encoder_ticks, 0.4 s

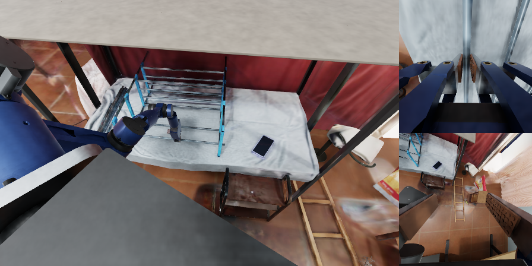R joints 81 8 -95 111 131 11, 284 -445 950, 54 0 -84, 47 -83 30, 75. L joints 47 106 37 47 -40 95, 523 494 65, 20 10 -97, 88 41 23, 12. Torso joints 71. Base. Head 31 52. Camera 14 31 996, 52 32 -79, 52 -85 0
2974,2136,965,3308,3544,2174,75,2587,3257,2473,2580,1590,3126,12,71,0,0,2048,2405,2641

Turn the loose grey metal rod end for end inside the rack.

2974,2136,965,3308,3544,2174,75,2578,3292,2530,2567,1570,3137,0,71,0,0,2048,2404,2641
